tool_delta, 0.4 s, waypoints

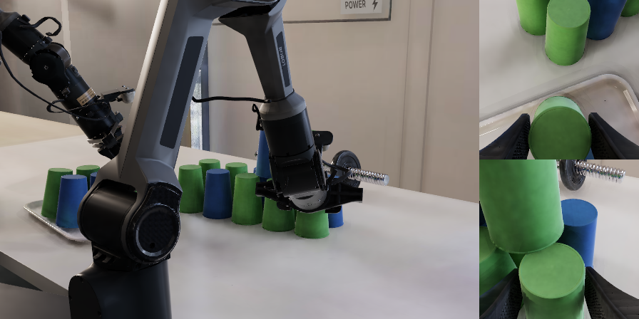R 121 261 883, 21 44 88, 97 0 -23, 49. L -207 224 995, 52 83 17, 32 0 -95, 46. Camera 321, 0 21 98, 100 0 0

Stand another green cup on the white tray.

R500500500500500500496 L493504510499498502495
